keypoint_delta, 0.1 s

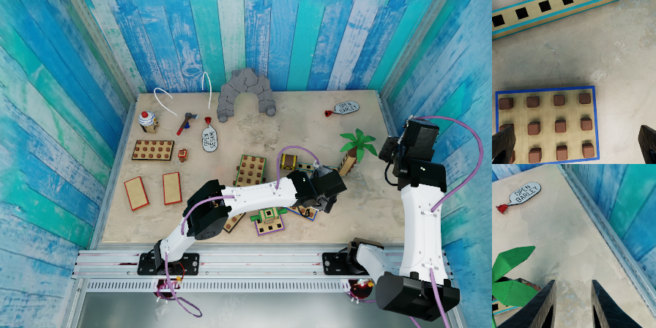R 428 669 430, 35 64 68, 89 -2 -45, 23. L 208 840 357, 31 86 39, 87 -9 -49, 90. Camera 943, -2 87 49, 100 2 0

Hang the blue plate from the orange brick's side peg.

R502499504512495500503494503 L496519494485512511472493507
